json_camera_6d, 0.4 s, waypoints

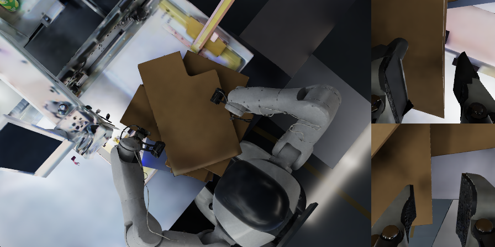R 249 -82 1456, 17 2 99, 47 -88 -6, 32. L -196 52 1446, 16 -25 95, -44 85 30, 32. Camera 1540, 0 -5 -100
{"right": {"position": [0.249, -0.082, 1.456], "rotation": [-0.867, -0.474, 0.153, 0.469, -0.881, -0.064], "gripper": 0.032}, "left": {"position": [-0.196, 0.052, 1.446], "rotation": [0.883, 0.469, -0.022, -0.442, 0.846, 0.298], "gripper": 0.032}}

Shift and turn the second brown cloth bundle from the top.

{"right": {"position": [0.249, -0.080, 1.466], "rotation": [-0.869, -0.470, 0.154, 0.467, -0.882, -0.059], "gripper": 0.000}, "left": {"position": [-0.196, 0.052, 1.455], "rotation": [0.883, 0.470, -0.018, -0.442, 0.843, 0.306], "gripper": 0.000}}
